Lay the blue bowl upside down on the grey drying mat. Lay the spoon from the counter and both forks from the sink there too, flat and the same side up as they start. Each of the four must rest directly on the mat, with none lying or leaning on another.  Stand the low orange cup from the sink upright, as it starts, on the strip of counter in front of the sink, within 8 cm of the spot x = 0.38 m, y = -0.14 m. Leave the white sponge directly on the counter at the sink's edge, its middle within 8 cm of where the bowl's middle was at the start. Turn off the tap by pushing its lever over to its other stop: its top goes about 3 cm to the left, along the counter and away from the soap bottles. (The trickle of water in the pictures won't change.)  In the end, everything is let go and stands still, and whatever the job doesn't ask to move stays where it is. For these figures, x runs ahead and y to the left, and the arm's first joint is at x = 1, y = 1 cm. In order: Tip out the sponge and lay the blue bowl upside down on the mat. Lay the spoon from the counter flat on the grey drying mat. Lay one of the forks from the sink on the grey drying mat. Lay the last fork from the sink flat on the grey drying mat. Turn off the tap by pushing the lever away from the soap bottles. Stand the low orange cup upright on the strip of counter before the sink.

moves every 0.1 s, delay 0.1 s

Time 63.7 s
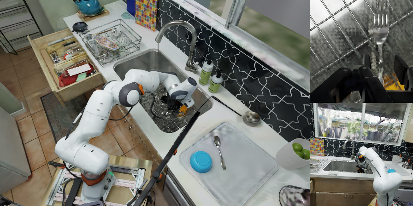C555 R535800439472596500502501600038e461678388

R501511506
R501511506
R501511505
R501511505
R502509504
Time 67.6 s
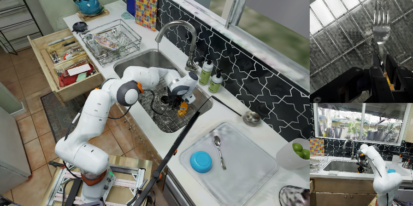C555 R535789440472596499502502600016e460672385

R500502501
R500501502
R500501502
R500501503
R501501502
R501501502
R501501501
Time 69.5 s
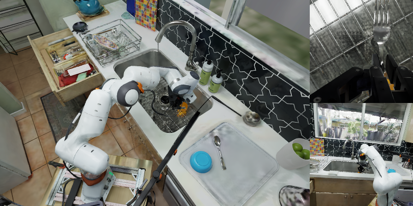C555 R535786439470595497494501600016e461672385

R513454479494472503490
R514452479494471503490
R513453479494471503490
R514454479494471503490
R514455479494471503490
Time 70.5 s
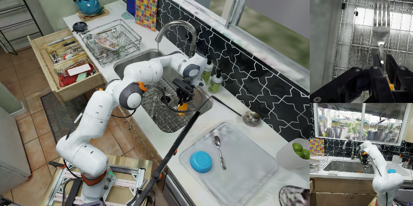C555 R544755425474591468433506574016e466669380

R516457478494471503490
R519460474495471503490
R524469468495473503490
R528476463495475503490
R525483465495480503490
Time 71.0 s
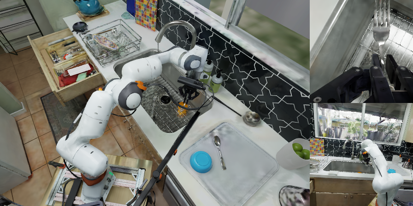C555 R551741417484589456412506546016e466667378

R526489464496481503490
R527493463496482502490
R530495462496481501490
R523496471497485500490
R524496471498485500490
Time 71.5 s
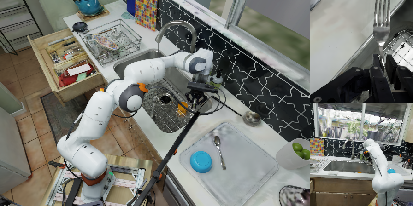C555 R561738404489586450404503527016e468665376

R526495469498484500490
R530494464498482500490
R524495470498485500490
R525495469498485500490
R526495468497484500490
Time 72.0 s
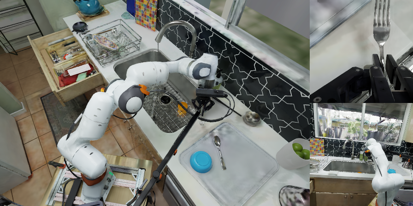C555 R571738391496585447400501510016e469662372

R530495465497482500490
R524495471498485500490
R524496470498487500490
R525496468498488499490
R529496464498488499490
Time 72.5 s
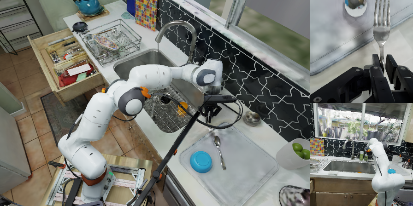C555 R579738381501584445400499497016e471660369

R523496471498490499490
R524497470499492499490
R525498468499493499490
R528498464499494498490
R524498471498495498490
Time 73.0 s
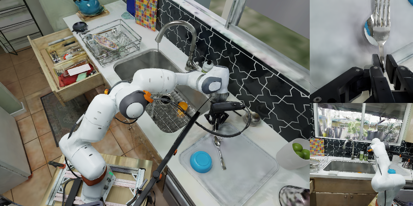C555 R587738369504584446401498490016e474660366

R525502470498495498490
R527506471498495498490
R528510471497495498490
R525509476497496498490
R523512482497496498490
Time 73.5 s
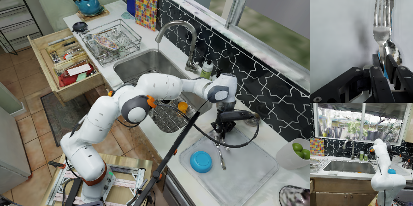C555 R594740356504584446401498489016e477661362

R522512488498496497490
R521512492498496497490
R519511494498496497490
R518510495498496498490
R517510495498496498490
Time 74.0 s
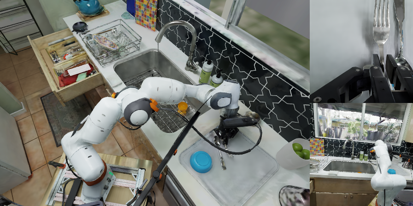C555 R597744351505584446401498489016e480663360

R517510496498496498490
R517510496498496498490
R516510497499496498490
R516510498499496498490
R514508500499496498490
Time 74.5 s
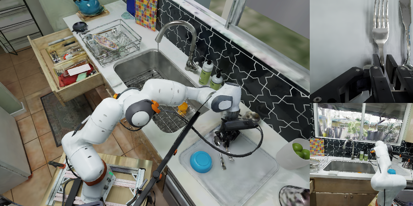C555 R599747348505583445401499489016e481665360

R513506501499496498490
R512504503499496499490
R511504503499496499490
R511504503499496499490
R511504503499497498490
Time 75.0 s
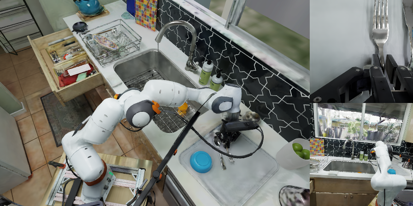C555 R600747347505583445401498488016e482665360

R510503503499497498490
R507502502
R504501501
hold
hold
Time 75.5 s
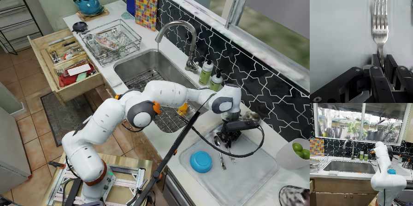C555 R603749348508583445401500485016e483667360

hold
hold
hold
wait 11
R499499500500501500514
R499499500500501500511
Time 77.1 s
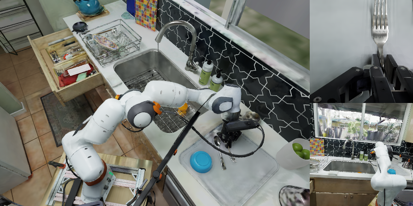C555 R603749348508583445401500485016e483667360

R499499500500501500511
hold
hold
hold
hold
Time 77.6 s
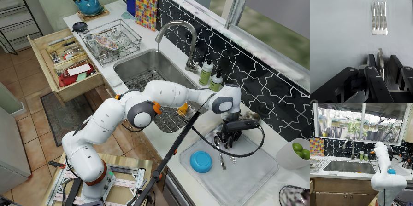C555 R603749348508583445401500485027e483667360

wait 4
R498496503
R497493506
R493486513
R490481520
R482479529
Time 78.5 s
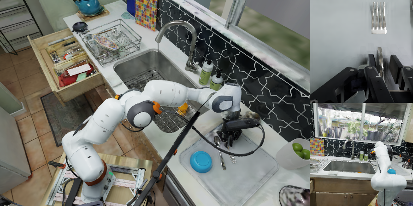C555 R602747350508583445401500486027e482666360

R476479535
R477484530
R472490530500501501505
R468496528501502501505
R464500528
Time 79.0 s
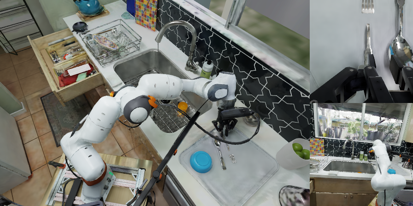C555 R595740363508583445401501486032e477662364

R461501530
R458502531501502501500
R456502532
R466501522
R466501521501502501500
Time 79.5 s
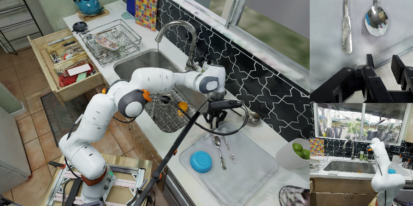C555 R584740375507584446401501488032e471658367

R465501521
R462502525
R469501519
R467501522501501501506
R466501523501502501506
